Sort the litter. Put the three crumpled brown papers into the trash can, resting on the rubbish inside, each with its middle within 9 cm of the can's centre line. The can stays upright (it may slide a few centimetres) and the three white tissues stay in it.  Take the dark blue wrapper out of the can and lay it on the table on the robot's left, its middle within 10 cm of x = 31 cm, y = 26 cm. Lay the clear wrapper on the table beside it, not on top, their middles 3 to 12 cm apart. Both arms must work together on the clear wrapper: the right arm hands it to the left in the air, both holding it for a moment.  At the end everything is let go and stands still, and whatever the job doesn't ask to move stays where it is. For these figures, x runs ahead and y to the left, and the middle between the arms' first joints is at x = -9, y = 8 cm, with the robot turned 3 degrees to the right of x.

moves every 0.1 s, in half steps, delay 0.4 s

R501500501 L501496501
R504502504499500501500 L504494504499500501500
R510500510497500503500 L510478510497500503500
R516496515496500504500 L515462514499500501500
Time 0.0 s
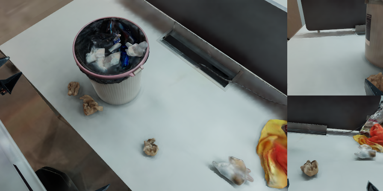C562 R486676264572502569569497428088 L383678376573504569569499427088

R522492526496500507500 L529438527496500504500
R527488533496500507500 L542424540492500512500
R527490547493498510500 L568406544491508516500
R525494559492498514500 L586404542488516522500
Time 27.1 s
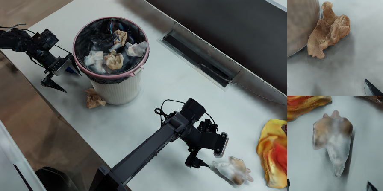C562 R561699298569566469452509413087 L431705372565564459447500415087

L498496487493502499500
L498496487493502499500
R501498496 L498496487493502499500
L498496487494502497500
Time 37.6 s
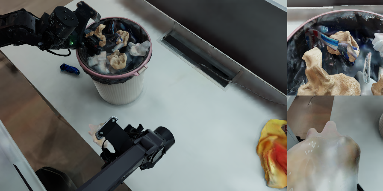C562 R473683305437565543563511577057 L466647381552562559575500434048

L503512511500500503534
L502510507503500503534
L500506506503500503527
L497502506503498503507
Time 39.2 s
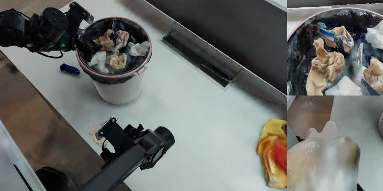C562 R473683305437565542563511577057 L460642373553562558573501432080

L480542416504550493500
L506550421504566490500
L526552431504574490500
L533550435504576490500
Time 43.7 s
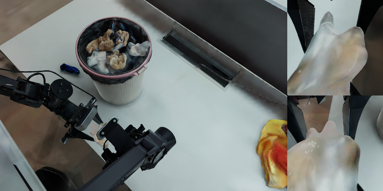C562 R474683305438565543564510577057 L467683311575553460453498412049

R494500500 L507494507
R493500499 L506494505
R493500499 L506494505
R494500500 L507494507
R493500499 L506494508
R493500499 L507494507
R494500500 L506494505
R493500499 L507494507
R493498499 L507494507
R493500499 L506494505
R494498497499500501532 L506494505
R497496497499500501532 L506494505
R497496497499500501525 L506494505
R503498500500500500506 L504496504
R511492497 L496500510499496499490
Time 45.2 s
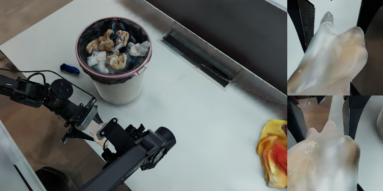C562 R474683305437565543563510577060 L467683311575553460454498411049

R517488494 L488502513500494500490
R532474481501502499500 L468508528500488500490
R546464469503506500500 L455506540499484499490
R565464454507522498500 L435512557499476499490
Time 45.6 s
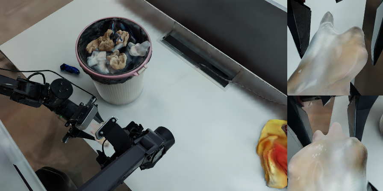C562 R473682305436565542563512577087 L468682312576552461455499411049

R575468447513536498500 L423516570499472499490
R580472446518548498500 L412520582500468497490
R579474451521554498500 L407520588500466497490
R571482459520548497500 L404522591500464500490
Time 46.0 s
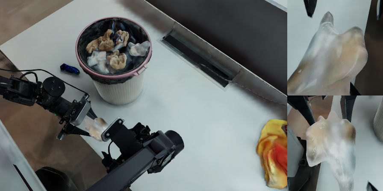C562 R481676300438563547567512573087 L459685319579553469464499407049

R560484468517542497500 L407524594500464500490
R540490480511528497500 L410528599500462500490
R531492488508518497500 L414530603499462499490
R517494494506510497500 L431528606499464499490
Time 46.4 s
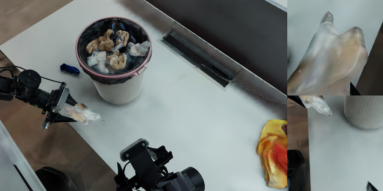C562 R494672290455558568585505552087 L443689334584552484481500402048

R510494498503504497500 L448526605499468499490
R506494500 L471522599501472499490
R506496500 L487524592501476499490
R506498500 L498530569500484500490
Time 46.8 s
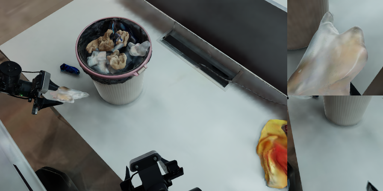C562 R500671286467554578593503537087 L425694354585552506507500400048

R504498498 L502532551501488499490
R504498498 L502540524
R506498500 L500544508
R506498500 L500536500
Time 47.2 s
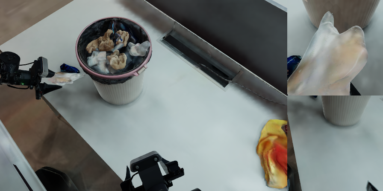C562 R500671286468553578593502537087 L420701375581553524529499404048

R504498498 L501522499
R504498498 L500512497500502497526
R504498498 L498508496500502500526
R506498500 L497506497500502500521
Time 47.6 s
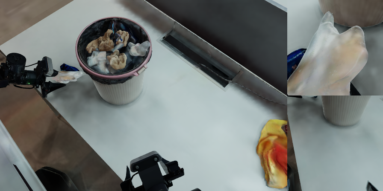C562 R500671286468553578593502537087 L420709378581553526531499405048

R504498498 L497506497
R504498498 L491498495
R504498498 L486490492
R504498498 L474470487
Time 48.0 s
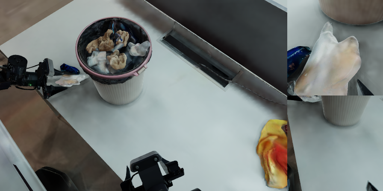C562 R501671286468553578593502537087 L420710378582551526531500405071

R503498500 L463458481
R503498500 L464438483496502504506
R503498500 L467428483495502506506
L477426487495502506510
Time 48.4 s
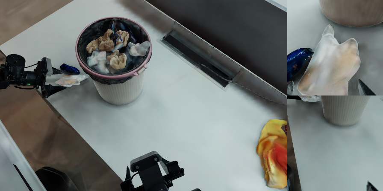C562 R501671286468553578593502537087 L418706378582550527531500405073

L481434488495502506507
L485460489495500506506
L490478490495500506500
L493496493495500506500
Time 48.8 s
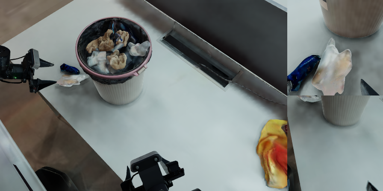C562 R501671286468553578593502536087 L414691377583549527531501405080

L496502496
L498504496
L498504496
L499504499
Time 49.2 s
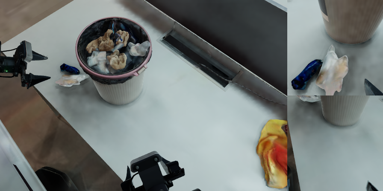C562 R501670286469553579593501536087 L412682376582551526531500405088

hold
hold
L499502499
hold
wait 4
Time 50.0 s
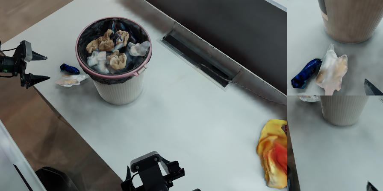C562 R501670286469553579593501536087 L412682376582551526531499405088

hold
hold
L500512500
L501522501
L503552503500500503500
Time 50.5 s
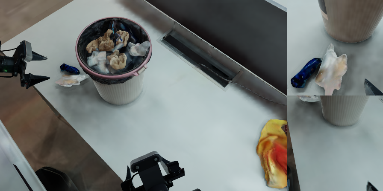C562 R501670286469553579593501536087 L412682376582552526531499405088

L506572505
L510592510500500503494
L515598514503500500494
L529580516504500498495
L542554520506500497500
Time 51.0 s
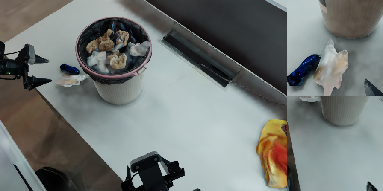C562 R501670286469553579593501536087 L412689376581554525531498405088

L540526518507500496460
L530512515505500494460
L514502508504498496460
L504500504501498499460
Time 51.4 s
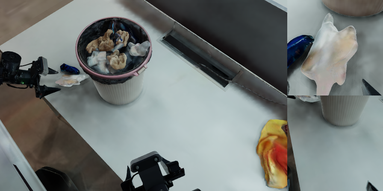C562 R501670286469553579593501536087 L415709377579557524530498405081

L500500500500498500460
L500500500499500499460
L499502499499500499460
hold
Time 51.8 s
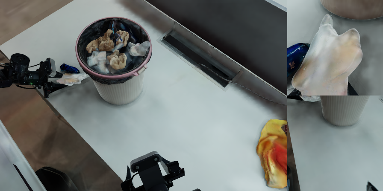C562 R501670286469553579593501536087 L420711380580555525530500405044

L499494499500502500490
L498490496500504500490
L498482490500510500490
L497478486500516500490
L497494480500522500490
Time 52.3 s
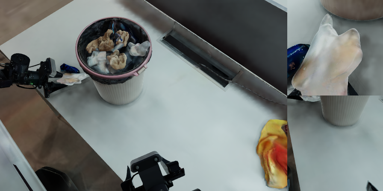C562 R501670286469553579593501536087 L420711380580555525530500405044

L496512475499522501490
L496520477499518501490
L495522482500514500490
L497516489500508500540
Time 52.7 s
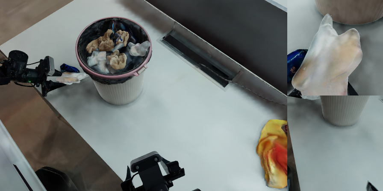C562 R501670286469553579593501536087 L420708379581554520524500403044

L498508493501504499540
L500502497500502497538
L498502496499502499517
L493494496
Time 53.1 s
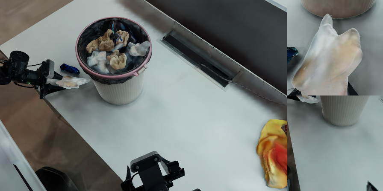C562 R501670286469553579593501536087 L420711375583555512515499401047

L487488496
L476472494
L466462490
L466444487
